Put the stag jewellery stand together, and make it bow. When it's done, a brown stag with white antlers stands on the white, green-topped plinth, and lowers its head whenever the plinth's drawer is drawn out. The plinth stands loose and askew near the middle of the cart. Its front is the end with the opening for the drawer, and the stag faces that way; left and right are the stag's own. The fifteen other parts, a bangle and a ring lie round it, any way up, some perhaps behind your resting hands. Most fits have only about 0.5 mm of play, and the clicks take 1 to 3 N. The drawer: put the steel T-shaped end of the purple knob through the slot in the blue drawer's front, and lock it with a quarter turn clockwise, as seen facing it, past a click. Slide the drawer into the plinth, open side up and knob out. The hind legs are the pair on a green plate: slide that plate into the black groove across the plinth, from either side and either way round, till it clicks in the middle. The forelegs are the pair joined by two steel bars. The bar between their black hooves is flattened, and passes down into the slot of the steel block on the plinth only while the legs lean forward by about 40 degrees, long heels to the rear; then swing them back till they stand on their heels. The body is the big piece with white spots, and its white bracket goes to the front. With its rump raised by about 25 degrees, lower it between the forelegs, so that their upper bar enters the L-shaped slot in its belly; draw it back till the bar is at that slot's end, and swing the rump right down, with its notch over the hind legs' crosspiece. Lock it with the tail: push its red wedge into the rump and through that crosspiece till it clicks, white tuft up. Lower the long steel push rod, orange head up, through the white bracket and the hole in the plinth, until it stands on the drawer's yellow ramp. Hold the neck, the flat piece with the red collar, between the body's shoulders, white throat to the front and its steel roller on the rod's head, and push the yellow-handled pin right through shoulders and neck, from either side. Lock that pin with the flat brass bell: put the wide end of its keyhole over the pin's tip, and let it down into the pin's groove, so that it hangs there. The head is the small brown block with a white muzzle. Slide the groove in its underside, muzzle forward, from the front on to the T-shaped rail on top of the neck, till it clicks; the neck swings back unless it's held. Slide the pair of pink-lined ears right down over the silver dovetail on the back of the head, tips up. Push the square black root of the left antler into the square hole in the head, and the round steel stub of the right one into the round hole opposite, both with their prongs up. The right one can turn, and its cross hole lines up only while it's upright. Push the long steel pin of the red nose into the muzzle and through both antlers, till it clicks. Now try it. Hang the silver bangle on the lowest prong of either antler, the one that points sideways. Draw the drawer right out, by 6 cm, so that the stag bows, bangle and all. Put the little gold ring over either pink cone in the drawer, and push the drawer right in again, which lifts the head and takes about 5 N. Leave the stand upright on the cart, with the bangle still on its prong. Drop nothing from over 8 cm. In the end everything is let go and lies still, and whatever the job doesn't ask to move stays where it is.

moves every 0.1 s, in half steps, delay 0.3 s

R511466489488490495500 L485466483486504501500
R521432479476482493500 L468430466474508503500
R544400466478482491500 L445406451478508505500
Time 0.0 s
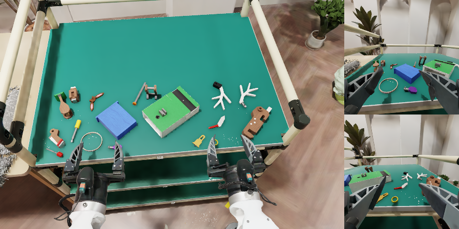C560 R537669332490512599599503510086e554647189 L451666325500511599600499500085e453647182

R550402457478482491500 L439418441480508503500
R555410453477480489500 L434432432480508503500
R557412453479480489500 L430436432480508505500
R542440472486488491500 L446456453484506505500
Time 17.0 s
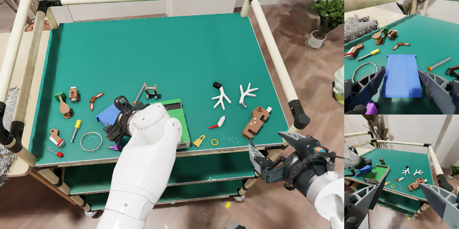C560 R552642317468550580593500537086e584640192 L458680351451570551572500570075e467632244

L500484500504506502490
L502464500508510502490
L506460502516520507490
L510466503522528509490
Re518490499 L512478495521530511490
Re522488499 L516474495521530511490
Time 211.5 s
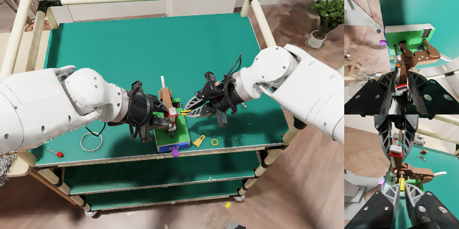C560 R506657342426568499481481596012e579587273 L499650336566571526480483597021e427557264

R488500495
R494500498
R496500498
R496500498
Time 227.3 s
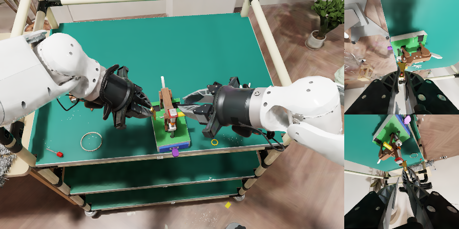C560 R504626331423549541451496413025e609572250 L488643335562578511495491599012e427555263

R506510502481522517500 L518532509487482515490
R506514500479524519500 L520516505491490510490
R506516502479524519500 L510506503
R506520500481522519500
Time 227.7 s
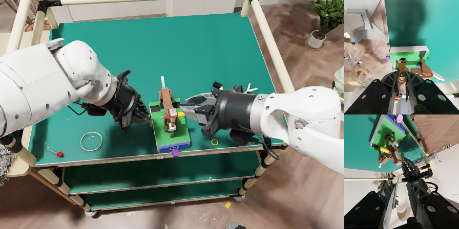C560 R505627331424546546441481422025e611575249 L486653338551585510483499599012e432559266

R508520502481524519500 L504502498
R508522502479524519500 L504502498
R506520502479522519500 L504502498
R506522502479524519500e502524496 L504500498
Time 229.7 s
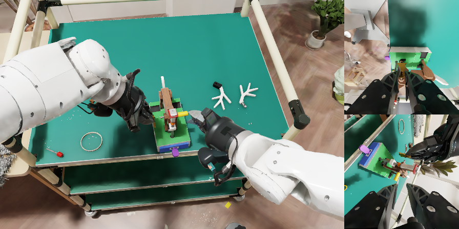C560 R510649336447545572457413524025e608591250 L488655338549587509480501598012e436560267

R502510506487516511500
R501512510483522515500
R498506508489514509500
R500506508487516511500
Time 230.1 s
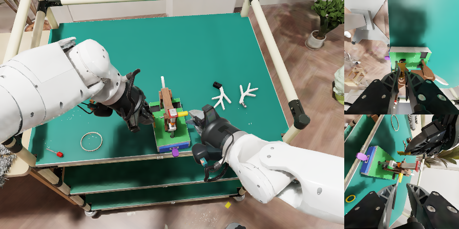C560 R510651337452549573471413540025e607594251 L488655338549587509480501598012e436560267

R499508510481522517500e488526501
R498504508489514509500
R502502504
hold
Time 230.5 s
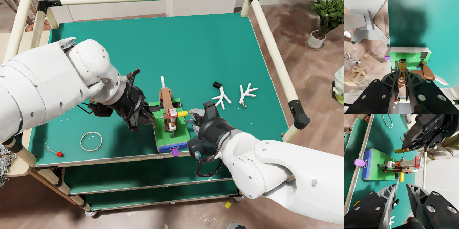C560 R510653339457553573486416552025e605596253 L488655338549587509480501598012e436560267

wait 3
R500508508 L504500500
R495512514 L508502500
R493512514502500502500 L510502503500502500490
R495510512 L508502502
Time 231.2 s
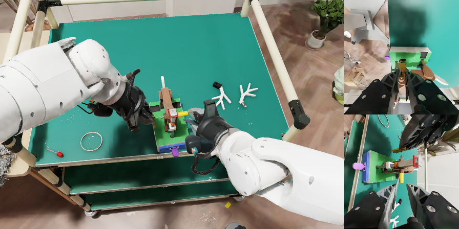C560 R510654339459554574490417555025e604599253 L488655338549587509480501598012e436560267

R498508504 L504502502
R494504506 L504502502
R491506510 L504502502
R493508512 L504502500
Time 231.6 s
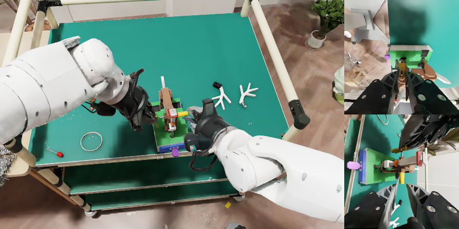C560 R509656342459553574491417554025e602600254 L490655338549587509481501598012e437561268

R496506506
R498504500500500500475
R498502500500500500475
R498500500500500500488
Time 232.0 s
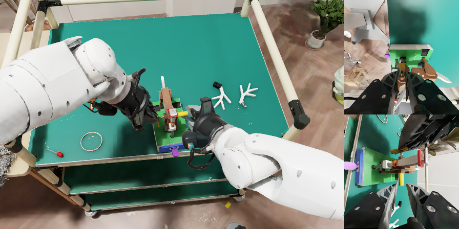C560 R508657344459553574491416554025e601601255 L491655338549587509481501598012e437561268

R498500500500500500489
R498500498500500500489
R500500498
hold
R498500500
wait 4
L500500502500502498490
L502502502
L504502500
L508500500
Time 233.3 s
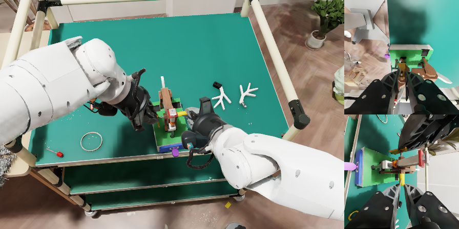C560 R508657344459553574491416554012e600601255 L491655339549587509481501598012e438561268

L512500503
L514500503
L510500501
L504500500
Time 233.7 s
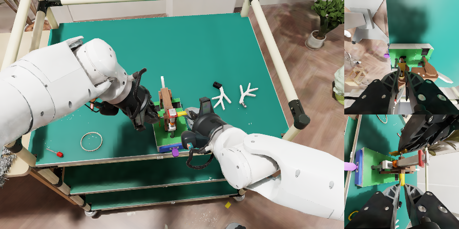C560 R508657344459553574491416554012e600601255 L492655339550586509482501598012e438562268

hold
hold
L502500500
L506500500
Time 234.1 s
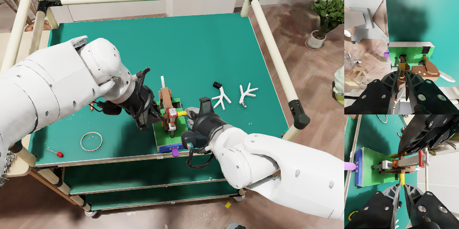C560 R508657344459553574491416554012e600601255 L493655339550586508482501598012e439562269

L508500500
L508500502
L506500500500500498514
L506500500500500498508
L506500500500500498505
hold
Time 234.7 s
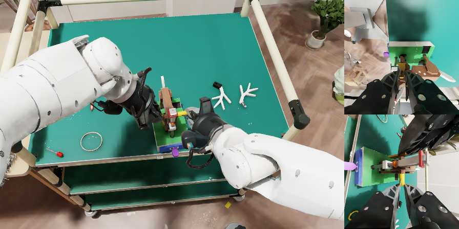C560 R508657344459553574491416554012e600601255 L494655339549587508482501598012e440562269

hold
hold
hold
hold
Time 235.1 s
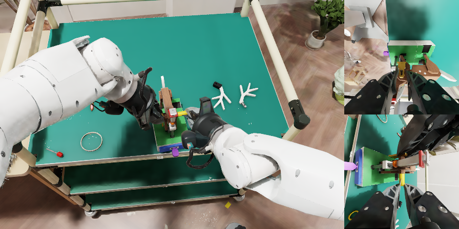C560 R508657344459553574491416554012e600601255 L495655340550586508482501598019e440563269

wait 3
R502500500
R504500500
R506500500
R506500500
R506500502
R504500502
R504500502
R504500502
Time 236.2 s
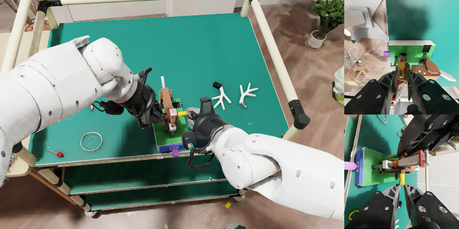C560 R508657344458553574491416554012e601601255 L495655339550586508482501598019e440563269

R504500502
R504500502
R504500502
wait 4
R504500500
R504500500
R504500500
hold
R504500500
hold
hold
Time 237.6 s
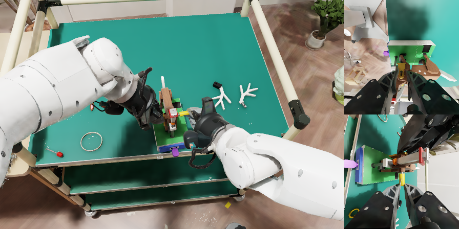C560 R509657344459553574491416554012e601601255 L495655339550586508482501598019e440563269

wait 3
R502500500
R504500500
hold
R502500500
R502500500
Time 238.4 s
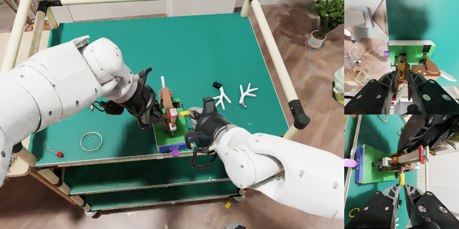C560 R510657344459553574491416554012e602600254 L495655339550586508482501598019e440563269

R504500500
hold
hold
hold
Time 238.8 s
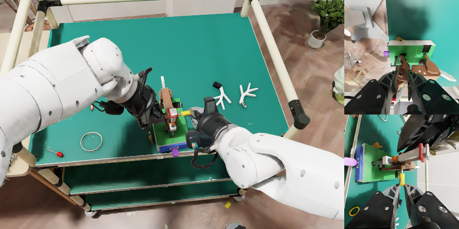C560 R510657344459553574491416554012e602600254 L495655339550586508482501598019e440563269

hold
hold
L500500500500500500507
L500500500500500500507
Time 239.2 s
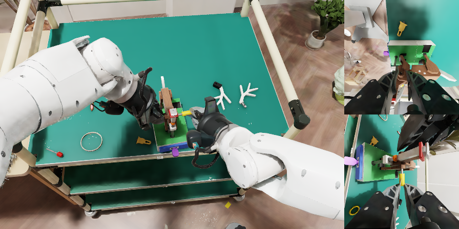C560 R511657344459553574491416554012e602600254 L495655339550586508482501598019e440563269

hold
hold
hold
hold
R496500500 L488486497500508506500
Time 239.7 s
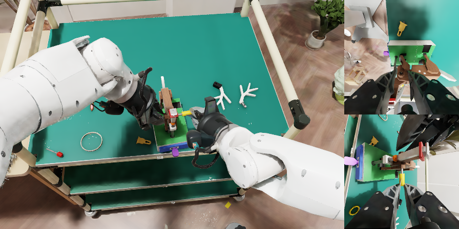C560 R511657344459553574491416554012e602600254 L495655339550586508482501598025e440562269

R492500500 L476472495501514510500
R488500499 L460496498505522516516
R488500499 L452530491503530520516
R492500500 L457556488501528518509
R494500500 L466558490501520514500
R496500500 L472552491501516512500
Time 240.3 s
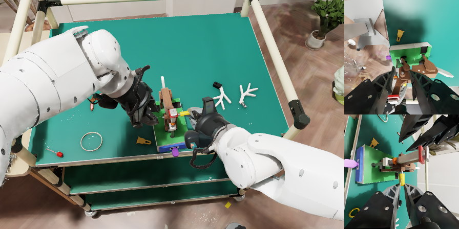C560 R509657344458553574491416554012e601601254 L490654338544590503495499600036e441561269

L478538493501512510500
L484530495499512510500
L490526497499512510500
L494524498502510508500
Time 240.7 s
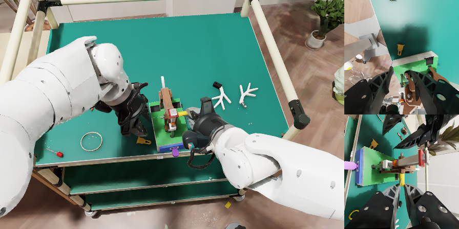C560 R508657344458553574491416554012e601601255 L484664336535594498510498599041e444567270

L492520498502508506500
L492518500500506504500
L494518498500506504500
L494518498502506506500
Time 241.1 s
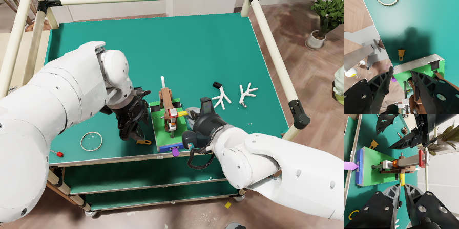C560 R508657344459553574491416554012e601601255 L482669335530595496518499598041e447570271

L494516500502506506500
L494510500
L494506500
L496502500
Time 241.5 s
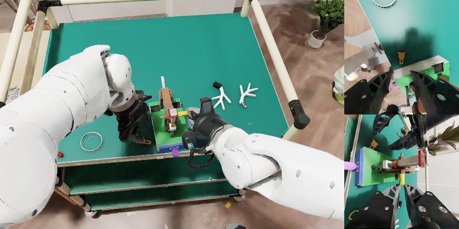C560 R508657344459553574491416554012e601601255 L482672335527596495523499597041e449572271

L496502500
L496500500
L496500500
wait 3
L496520502500500500484
L496536502500500500484
L498538498500500500491
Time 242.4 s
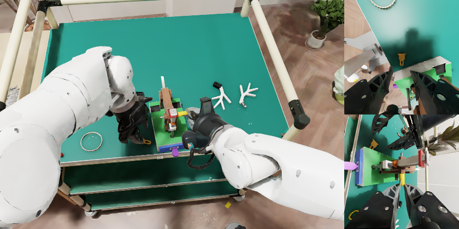C560 R508657344459553574491416554012e601601255 L481673335526596495524499597041e449574271

L500530500
L500524500
L500524498
L500520500
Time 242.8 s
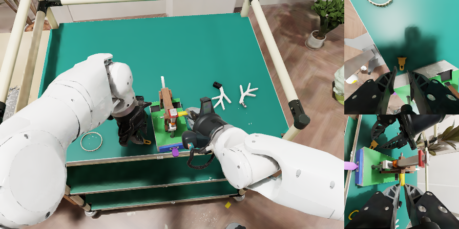C560 R508657344459553574491416554012e601601255 L480678335526596495524499597026e450578271

L500512500
L502510498
L504512498
L506516498
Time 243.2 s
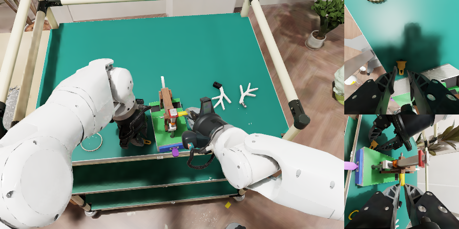C560 R508657344459553574491416554012e601601255 L480682335526596495524498597026e450582271

L506516498
L502510498500500500474
L500504498500500500474
L500500498500500500487
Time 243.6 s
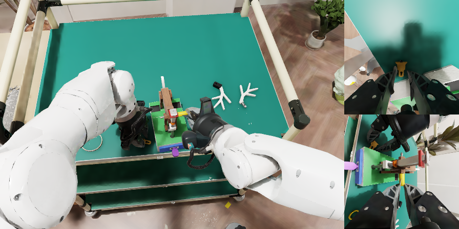C560 R508657344459553574491416554012e601601255 L481685335526596495523498597026e451584271

L500500498498500500489
L500500500498500500489
L502502500500500500489
L504502498
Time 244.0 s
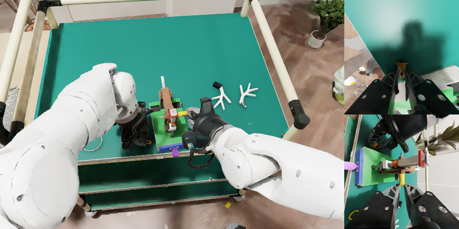C560 R508657344459553574491416554012e601601255 L481685335526597495524498597011e452584271

hold
hold
hold
hold
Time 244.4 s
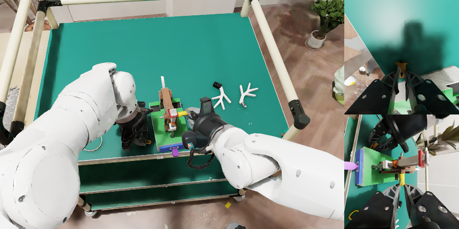C560 R508657344459553574491416554012e601601255 L481685335526597495524498597011e452585271

L498480498500506500490
L494460498500510500490
L466458498502522500490
L442468495502532500490
L433488488500528502490
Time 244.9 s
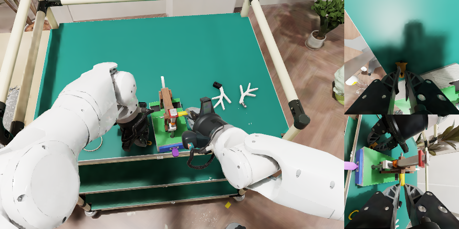C560 R508657344459553574491416554012e601601255 L482684334526596494526499596011e451583271

L442496493500520502490
L454500492500516502490
L462500496502512502490
L474500499502506500490
